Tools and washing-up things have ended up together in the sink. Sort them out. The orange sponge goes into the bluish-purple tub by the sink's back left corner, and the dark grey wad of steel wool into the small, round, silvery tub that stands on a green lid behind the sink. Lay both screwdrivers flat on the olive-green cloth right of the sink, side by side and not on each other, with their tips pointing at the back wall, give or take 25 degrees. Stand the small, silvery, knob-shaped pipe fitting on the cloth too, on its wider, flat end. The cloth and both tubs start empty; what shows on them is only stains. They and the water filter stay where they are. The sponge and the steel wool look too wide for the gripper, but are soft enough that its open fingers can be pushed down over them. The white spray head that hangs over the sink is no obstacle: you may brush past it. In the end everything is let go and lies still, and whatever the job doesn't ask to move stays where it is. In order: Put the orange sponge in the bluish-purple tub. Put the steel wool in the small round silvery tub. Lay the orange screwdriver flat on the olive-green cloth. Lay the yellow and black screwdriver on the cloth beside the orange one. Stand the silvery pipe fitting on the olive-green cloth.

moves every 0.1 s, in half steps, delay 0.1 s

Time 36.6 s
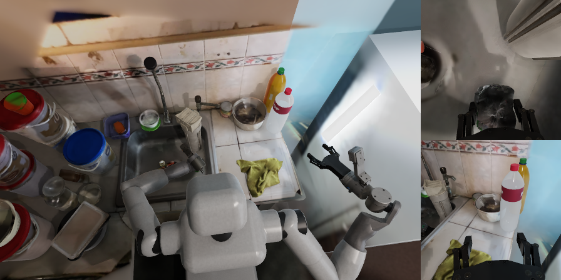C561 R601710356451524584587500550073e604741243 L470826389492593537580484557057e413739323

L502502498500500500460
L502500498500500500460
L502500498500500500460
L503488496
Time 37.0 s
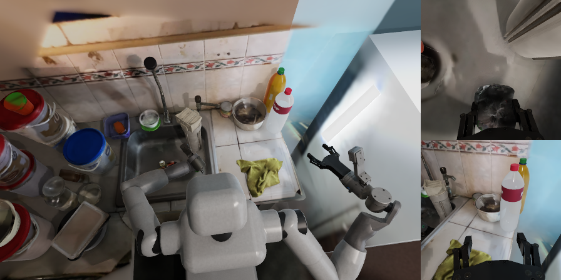C561 R601710356451524584587500550073e604741243 L470826389492593537581484557054e413739323

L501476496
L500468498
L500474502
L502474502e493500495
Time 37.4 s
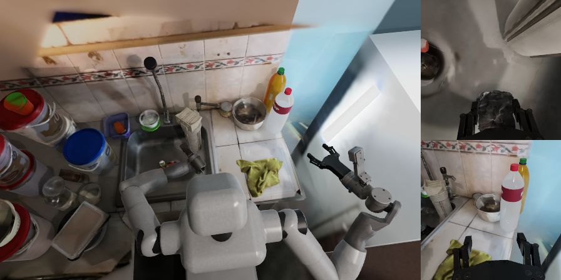C561 R601710356451524584587500550073e604741243 L471822388492593536581485557046e412738323

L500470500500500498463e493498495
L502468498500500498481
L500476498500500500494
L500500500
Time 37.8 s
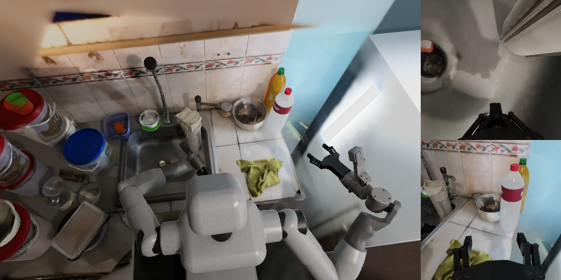C561 R601710356451524584587500550073e604741243 L471817387492593536581484557000e410737322

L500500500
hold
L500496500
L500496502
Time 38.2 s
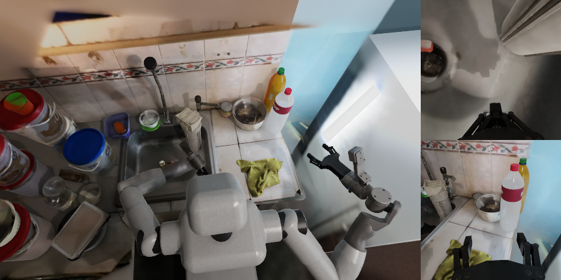C561 R601710356451524584587500550073e604741243 L471817387493593536581484557000e410737322

hold
L503496492496502497540
L507496485493506493540
L506496487493506493540
L506498489493504495540
L508498487495504495531
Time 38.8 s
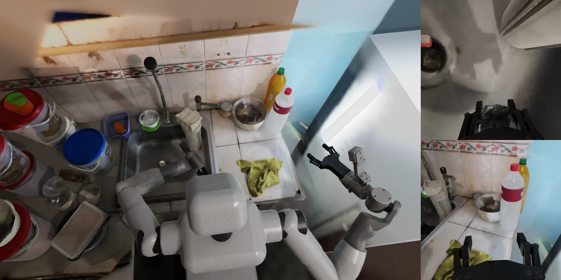C561 R601710356451524584587500550073e604741243 L472817384497595532582484555048e408736321

L506498489495504493518
L506498489495504493505
L504498488495504495500
L506498489497504495500e498514488
